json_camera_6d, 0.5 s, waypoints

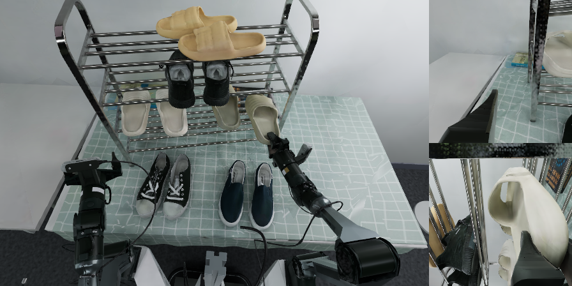R 200 -18 818, -34 -75 57, 0 61 79, 26. L -360 49 696, -32 -62 72, 95 -15 29, 95. Camera 907, 3 -57 -82
{"right": {"position": [0.200, -0.018, 0.818], "rotation": [0.942, -0.269, 0.203, 0.002, 0.607, 0.795], "gripper": 0.026}, "left": {"position": [-0.360, 0.049, 0.696], "rotation": [0.073, -0.773, -0.630, 0.945, -0.148, 0.291], "gripper": 0.095}}

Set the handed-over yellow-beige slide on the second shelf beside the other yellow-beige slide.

{"right": {"position": [0.186, -0.073, 0.855], "rotation": [0.951, -0.251, 0.179, 0.005, 0.593, 0.805], "gripper": 0.000}, "left": {"position": [-0.361, 0.051, 0.699], "rotation": [0.068, -0.782, -0.619, 0.945, -0.148, 0.290], "gripper": 0.095}}
